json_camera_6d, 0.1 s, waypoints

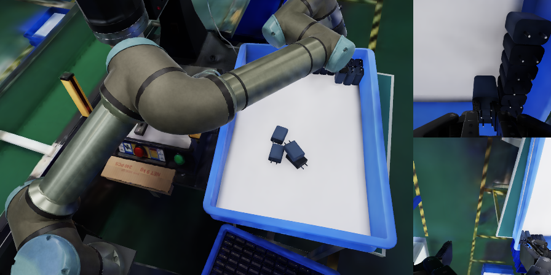R 540 -17 294, 26 1 97, -95 -16 26, 87. L 432 -225 836, 59 51 62, 22 -85 49, 19. Camera 740, -14 -49 -86
{"right": {"position": [0.540, -0.017, 0.294], "rotation": [-0.155, 0.988, 0.027, -0.954, -0.157, 0.256], "gripper": 0.087}, "left": {"position": [0.432, -0.225, 0.836], "rotation": [-0.774, 0.153, 0.615, 0.218, -0.847, 0.485], "gripper": 0.019}}

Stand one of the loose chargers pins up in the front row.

{"right": {"position": [0.540, -0.017, 0.294], "rotation": [-0.155, 0.988, 0.027, -0.954, -0.157, 0.256], "gripper": 0.087}, "left": {"position": [0.433, -0.225, 0.837], "rotation": [-0.776, 0.155, 0.612, 0.221, -0.841, 0.494], "gripper": 0.000}}
